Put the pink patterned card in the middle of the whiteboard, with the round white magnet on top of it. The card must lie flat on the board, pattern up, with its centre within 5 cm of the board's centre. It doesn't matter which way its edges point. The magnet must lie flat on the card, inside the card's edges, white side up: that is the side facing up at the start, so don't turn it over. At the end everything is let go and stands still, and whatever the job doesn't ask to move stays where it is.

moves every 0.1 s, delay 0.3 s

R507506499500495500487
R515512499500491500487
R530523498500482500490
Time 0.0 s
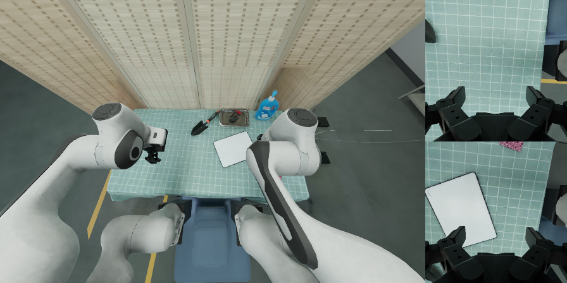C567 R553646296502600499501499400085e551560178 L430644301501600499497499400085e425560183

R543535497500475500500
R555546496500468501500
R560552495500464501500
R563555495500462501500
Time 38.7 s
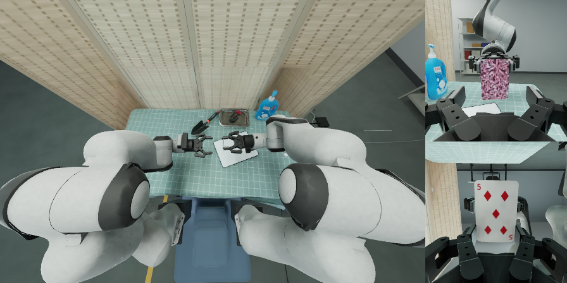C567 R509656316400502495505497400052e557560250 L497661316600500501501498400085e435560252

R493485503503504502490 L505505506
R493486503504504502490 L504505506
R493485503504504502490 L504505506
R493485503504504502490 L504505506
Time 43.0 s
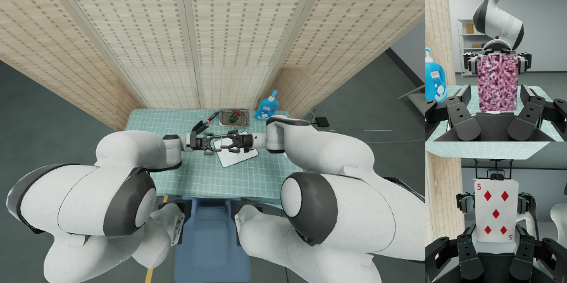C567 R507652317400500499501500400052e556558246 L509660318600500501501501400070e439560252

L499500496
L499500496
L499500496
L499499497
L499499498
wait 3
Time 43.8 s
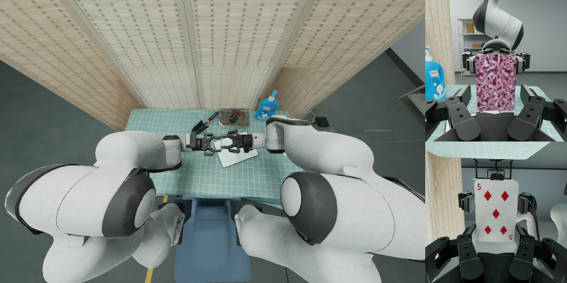C567 R507652317400500499501500400052e556558246 L509660317600500501501500400070e439560251

hold
L500500500500500500460
L500500500500500500460
L500500500500500500460
L500500500500500500460
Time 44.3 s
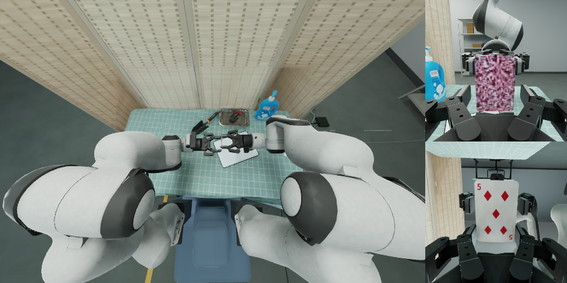C567 R507652317400500499501500400052e556558246 L509660317600500501501500400067e439560251

L500500499500500500460
L500500499500500500460
L500500499500500500460
hold
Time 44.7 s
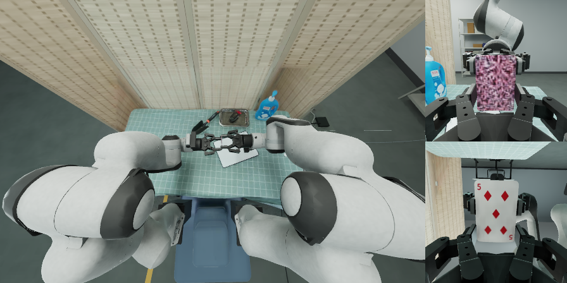C567 R507652317400500499501500400052e556558246 L508660317600500502502500400052e439560251

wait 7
R500500500500500500522
R500500500500500500522
R500500500500500500522
R501500500500500500516
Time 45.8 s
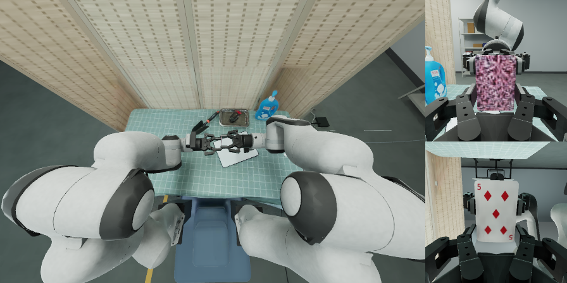C567 R507652317400500499501500400052e556558246 L508660317600500502502500400052e438560251

R501501500500501500507 L500499502
L500499502
L500499502
L500499502
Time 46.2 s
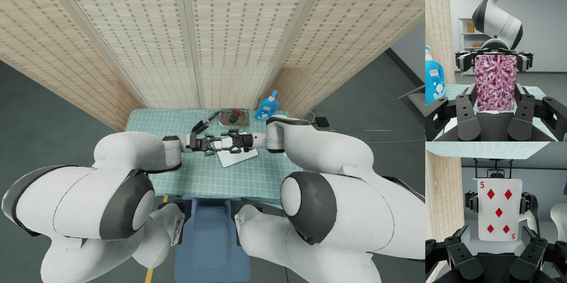C567 R507652317400500499501501400074e556558246 L509660317600500501501499400052e438560251

L500499502
L500499502
L500499502
L499500502
hold
L499501502
R506500499 L499501502
R511500499 L499501502
R522500500 L499501502
R531500499
R544501498500498495500
R554503498501496490500
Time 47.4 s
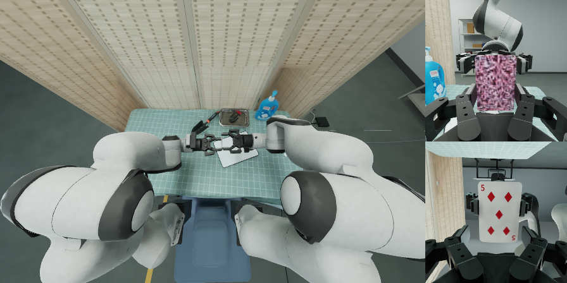C567 R508652318400500501499501400074e557558246 L509660317600500501501499400052e438559250

R566505499502494482500
R573505500503493477500
R579508501503493473500 L503503503500500501490
R582510502503494470500 L506505504500500502490
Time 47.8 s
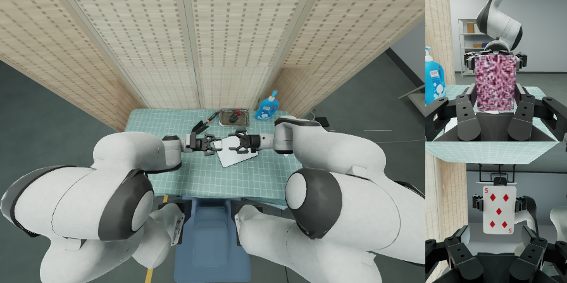C567 R522654318400506501499502400074e559558245 L509660317600500502502499400052e438559250

R582513502503495468500 L512510506500500509490
R583515502503495467500 L519514508499501515490
R582517502503496467500 L526516509499501521490
R582518502503496468500 L531514508498501525490
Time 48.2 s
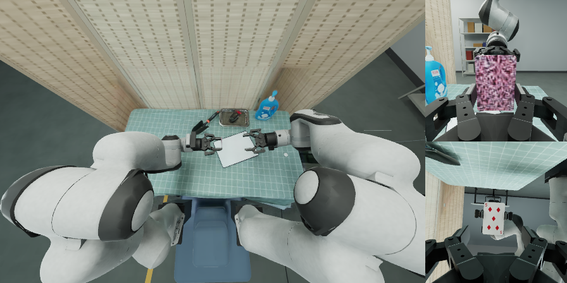C567 R545658317405531497505506400074e563558243 L508661318600503502502500400052e439559250

R583520502503496468500 L531514508498501527490
R583521501503496468500 L529515506498502528490
R585522501504495468500 L526518506498502528490
R585522502505495468500 L524521506498502529490
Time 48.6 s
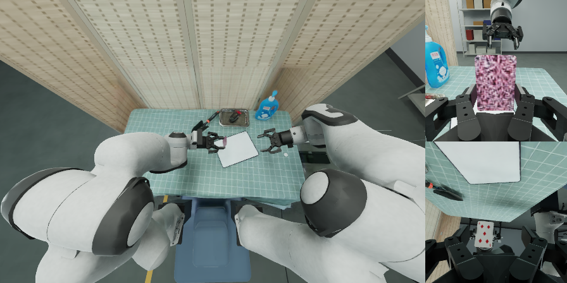C567 R569665317418558495511507401074e564557241 L516668322596526504504500400052e440558247

R586523502505495468500 L523524507498502529490
R586524503505495468500 L524526507498502530490
R585529503504494469500 L523529508498502530490
R584534503504494469500 L523534510498502530490
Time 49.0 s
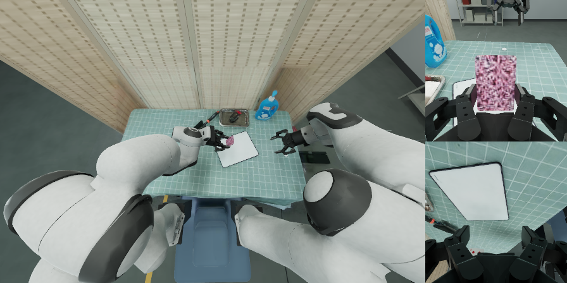C567 R592672316440580496516507401074e566558241 L523673324585553503503500400052e443558243

R579543503504494469500 L522538511498501530490
R574551503504494468500 L521541511498501530490
R562559502504494469500 L519543511498501531490
R551564501503494470500 L518543511499500531490
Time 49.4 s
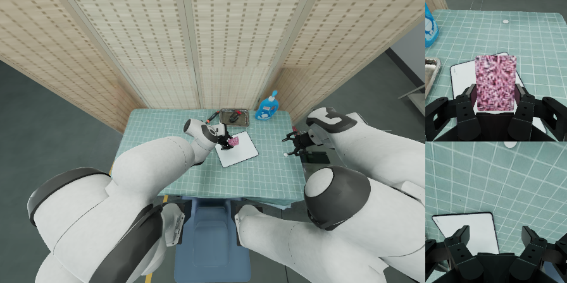C567 R615681316466594498521506402074e567559244 L528678326566575502502500400052e450559243

R536562502502495478500 L516544512499500531490
R523558504501496485500 L513544512499500531490
R513546508501497491500 L510545512499500531490
R510536511502498494500 L507546510499500531490
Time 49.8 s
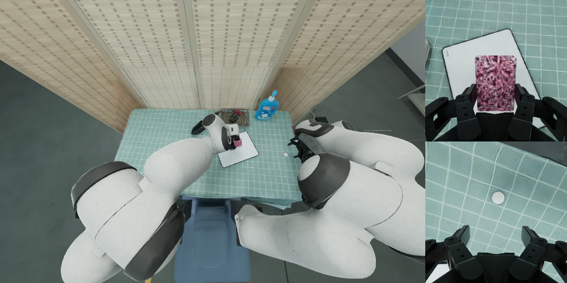C567 R631699314492600500525502403074e568563252 L533687328541591500501500400052e460564246

R509524511503498496500 L505548510499500528490
R509516512503499497500 L503550509499500525490
R509509514503499498500 L501549508499500518490
R509505514503499498500 L498548508499500512490
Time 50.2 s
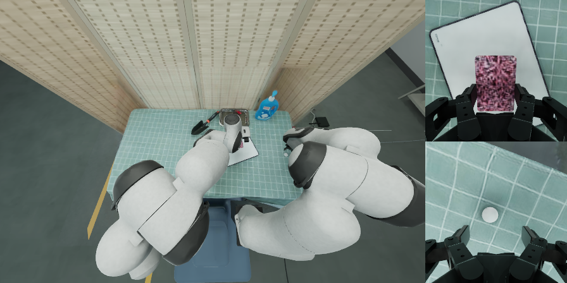C567 R632713313498600497528498404074e570569261 L537697329516599500501500400052e472572247

R508503515504499498500 L496540507499500508490
R508502514504499497500 L495533505499500506490
R507501514503499497500 L496524504499500504490
R507499513503499497500 L497518504500500503490
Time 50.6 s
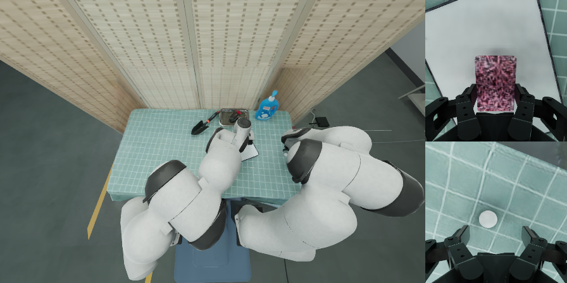C567 R633717313498600498528498404074e571571264 L538709330504600500502500400052e480580249

R507498513503499498500 L498515503
R507498514503499498500 L499513502
R507498514503499498500 L499512501
R506498513503499498500 L499511501
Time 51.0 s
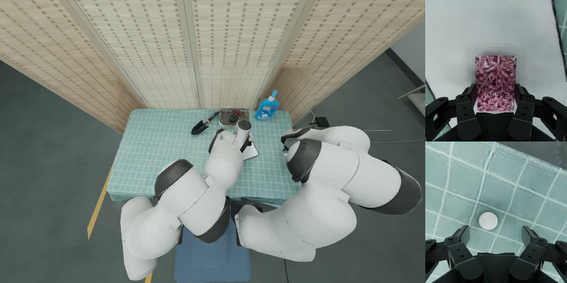C567 R633717313498600498528498404074e571572264 L537713331501600501501501400052e483584250

R506498513503499498500 L499510501
R506498513503500498500 L499510501
R506498513503500498500 L499509501
R506498513503500498500 L499507501
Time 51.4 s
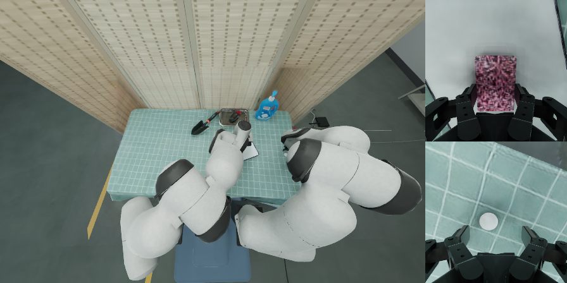C567 R633717313498600498528499404074e571572264 L537714331501600501502501400052e484585250

R506498513503499498500 L499503501
R506498513503499498500
R506498511502499498500 L500498500
R505498509 L500497500
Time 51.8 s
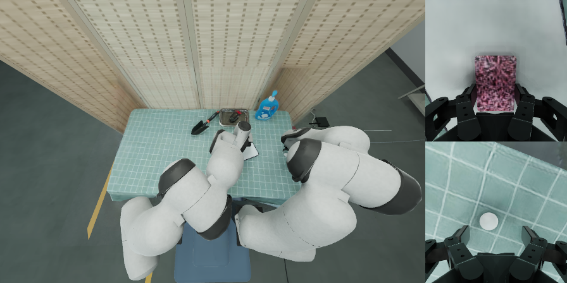C567 R633717313498600498528499404074e571572264 L537717331500600500502500400052e484586251

R505499508 L499498499
R505499507 L499498499
R505499507 L498498499
R505499508 L498498499
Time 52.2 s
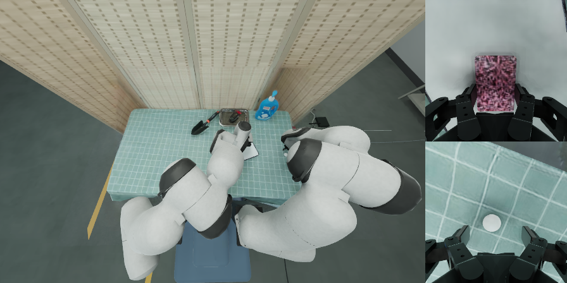C567 R634717314498600499528499404074e571572264 L537717331500600500502500400052e484586251

R505498508 L498498499
R505498508 L498498499
R505498507 L499498499
R504498507 L499498499
R504498507 L499498499
R504498507 L499498499
R507499510502500498476 L499498499499500500533
R509500513502500497476 L499499499499500500533
R510502513502500497479 L499499499499500500533
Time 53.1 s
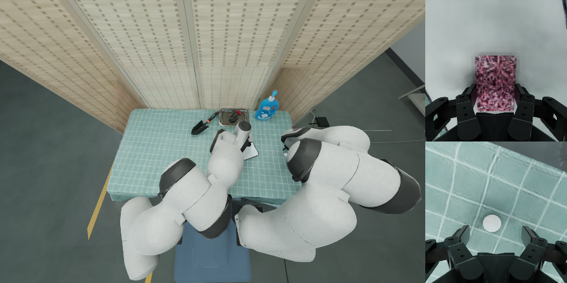C567 R634717314498600499528499404074e571572264 L537717331500600500502501400052e484586251

R509503512502500497489 L500498498499500500526
R507505510 L500497498499500500518
R505505508 L500496498500500500510
R504503507 L500486498
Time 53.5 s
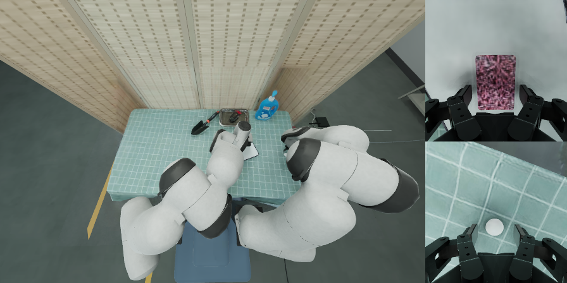C567 R635717316500600500528500404049e571573265 L537717332500600500502500400075e484586251

R503501506 L500475498
R503500506 L494455496
R503499506 L487438493
R503499506 L468428486
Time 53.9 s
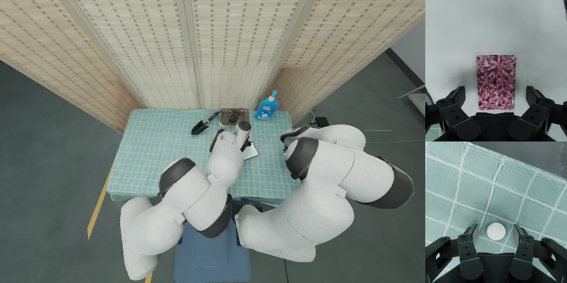C567 R636719317501600500528500404050e572574266 L537716332500600501502501400085e483585251

R503499506 L451425478
R503499506 L433433468497500500500
R502499505 L422442461496500500500
R501500503 L415453455495500499500
